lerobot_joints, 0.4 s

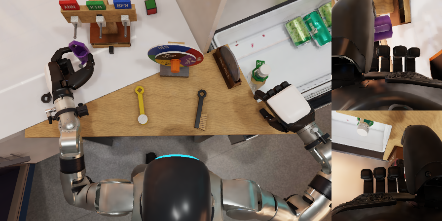R joints 19 -59 -45 10 -26 -68 14, 244 -257 78, 16 57 -81, 73 48 49, 36, tips -65 74 187, -70 128 192, -56 85 122, -74 95 116, -93 101 109. L joints -1 44 22 -21 -34 35 14, 394 277 116, 88 -48 0, -48 -88 -1, 41, tips -25 -65 198, -26 -127 203, -29 -83 134, -49 -87 131, -70 -93 128. Camera 81 27 878, 18 0 -98, -1 -100 0
{"right_j1.pos": 19.2, "right_j2.pos": -59.4, "right_j3.pos": -45.2, "right_j4.pos": 9.8, "right_j5.pos": -26.2, "right_j6.pos": -68.3, "right_j7.pos": 14.2, "right_grip.pos": 36, "right_thumb_x.pos": -64.7, "right_thumb_y.pos": 74.4, "right_thumb_z.pos": 186.7, "right_index_x.pos": -69.8, "right_index_y.pos": 128.0, "right_index_z.pos": 192.0, "right_middle_x.pos": -55.9, "right_middle_y.pos": 85.2, "right_middle_z.pos": 121.9, "right_ring_x.pos": -74.2, "right_ring_y.pos": 94.6, "right_ring_z.pos": 116.5, "right_little_x.pos": -92.6, "right_little_y.pos": 101.3, "right_little_z.pos": 108.6, "left_j1.pos": -1.3, "left_j2.pos": 43.8, "left_j3.pos": 21.9, "left_j4.pos": -21.1, "left_j5.pos": -33.6, "left_j6.pos": 35.3, "left_j7.pos": 13.9, "left_grip.pos": 42, "left_thumb_x.pos": -24.9, "left_thumb_y.pos": -64.5, "left_thumb_z.pos": 197.7, "left_index_x.pos": -26.3, "left_index_y.pos": -126.5, "left_index_z.pos": 203.3, "left_middle_x.pos": -29.1, "left_middle_y.pos": -83.2, "left_middle_z.pos": 134.3, "left_ring_x.pos": -49.1, "left_ring_y.pos": -87.5, "left_ring_z.pos": 130.7, "left_little_x.pos": -70.0, "left_little_y.pos": -93.0, "left_little_z.pos": 128.3}

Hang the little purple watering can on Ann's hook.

{"right_j1.pos": 19.2, "right_j2.pos": -59.4, "right_j3.pos": -45.2, "right_j4.pos": 9.8, "right_j5.pos": -26.2, "right_j6.pos": -68.3, "right_j7.pos": 14.2, "right_grip.pos": 36, "right_thumb_x.pos": -64.7, "right_thumb_y.pos": 74.7, "right_thumb_z.pos": 186.6, "right_index_x.pos": -69.8, "right_index_y.pos": 127.6, "right_index_z.pos": 191.9, "right_middle_x.pos": -55.8, "right_middle_y.pos": 85.2, "right_middle_z.pos": 121.9, "right_ring_x.pos": -74.2, "right_ring_y.pos": 94.6, "right_ring_z.pos": 116.5, "right_little_x.pos": -92.6, "right_little_y.pos": 101.3, "right_little_z.pos": 108.6, "left_j1.pos": -1.6, "left_j2.pos": 44.2, "left_j3.pos": 22.2, "left_j4.pos": -21.0, "left_j5.pos": -33.6, "left_j6.pos": 35.6, "left_j7.pos": 14.2, "left_grip.pos": 27, "left_thumb_x.pos": -24.9, "left_thumb_y.pos": -64.4, "left_thumb_z.pos": 197.7, "left_index_x.pos": -26.3, "left_index_y.pos": -126.5, "left_index_z.pos": 203.3, "left_middle_x.pos": -29.1, "left_middle_y.pos": -83.2, "left_middle_z.pos": 134.3, "left_ring_x.pos": -49.1, "left_ring_y.pos": -87.5, "left_ring_z.pos": 130.7, "left_little_x.pos": -70.0, "left_little_y.pos": -93.0, "left_little_z.pos": 128.3}
